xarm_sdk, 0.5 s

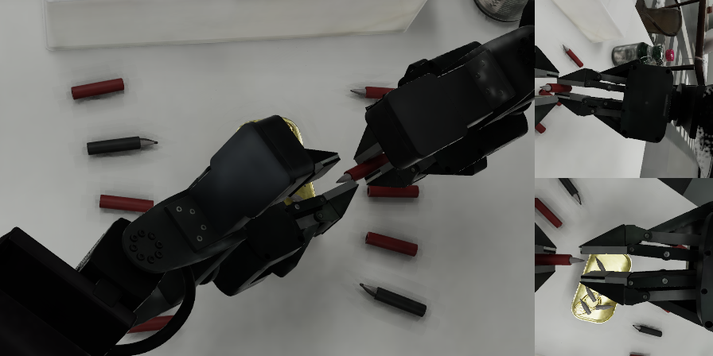R 463 -76 90, -4 36 -93, 89 44 13, 11. L 436 -22 113, 44 -79 -42, -87 -49 0, 18. Camera 179 175 856, 33 -19 -93, -8 -98 17
right.set_servo_cartesian([463.1, -76.3, 90.2, 172.1, -20.0, 118.8])
right.set_gripper_position(87)
left.set_servo_cartesian([436.2, -22.3, 112.9, -179.9, -65.0, -61.0])
left.set_gripper_position(146)

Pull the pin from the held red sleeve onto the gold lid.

right.set_servo_cartesian([463.1, -76.2, 90.5, 172.1, -20.0, 118.8])
right.set_gripper_position(0)
left.set_servo_cartesian([442.0, -36.4, 105.5, -180.0, -64.8, -61.0])
left.set_gripper_position(104)
